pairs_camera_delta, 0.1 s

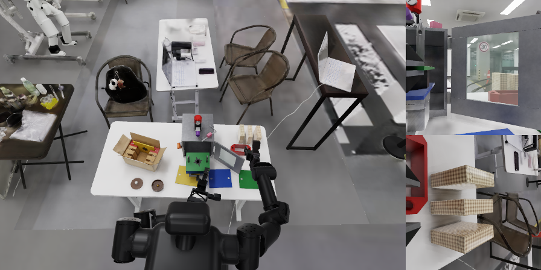R 324 95 1502, 4 -39 92, 100 7 -2, 44. L 25 221 1364, 28 -80 54, -2 55 83, 5. Camera 1380, 2 -55 -83

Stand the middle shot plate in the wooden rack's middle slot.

R: position x=+0 y=+0 z=+0 grip=+1 | L: position x=-1 y=-6 z=-7 grip=-5
